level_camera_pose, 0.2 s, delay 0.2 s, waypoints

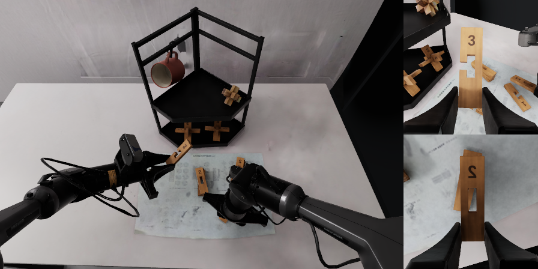R 74 637 169, -3 100 2, 92 3 -39, 24. L -95 535 279, 82 37 42, 48 -6 -88, 24. Camera 715, -1 82 57, 100 1 0
R519659292497600502592503461024 L476634320582537542548494412024

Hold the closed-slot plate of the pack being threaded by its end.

R514639295452588496587547485012 L476634320583537542548494412011
